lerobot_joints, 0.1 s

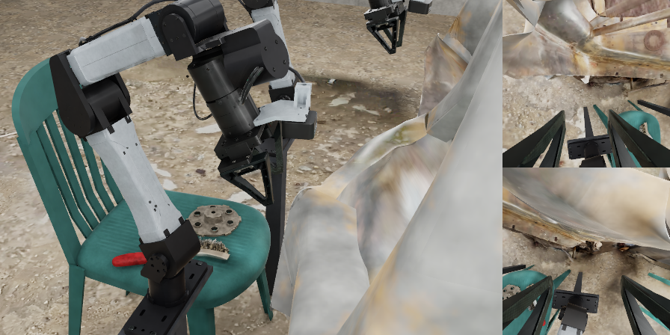R joints -11 61 88 -91 -7 -18, 187 -324 817, 45 4 -89, 15 -99 3, 82. L joints 7 75 91 -85 8 10, 259 320 796, 39 -8 -92, -9 -99 5, 53. Camera 415 -1039 1296, -29 80 -52, 94 34 0
{"right_j1.pos": -10.8, "right_j2.pos": 60.6, "right_j3.pos": 88.2, "right_j4.pos": -91.4, "right_j5.pos": -7.2, "right_j6.pos": -18.0, "right_grip.pos": 84, "left_j1.pos": 7.4, "left_j2.pos": 74.7, "left_j3.pos": 91.3, "left_j4.pos": -84.6, "left_j5.pos": 7.8, "left_j6.pos": 10.4, "left_grip.pos": 54}

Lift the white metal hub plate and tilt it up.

{"right_j1.pos": -2.6, "right_j2.pos": 58.9, "right_j3.pos": 86.7, "right_j4.pos": -90.9, "right_j5.pos": -4.1, "right_j6.pos": -15.2, "right_grip.pos": 84, "left_j1.pos": 3.3, "left_j2.pos": 71.7, "left_j3.pos": 86.7, "left_j4.pos": -84.6, "left_j5.pos": 11.1, "left_j6.pos": 8.2, "left_grip.pos": 53}
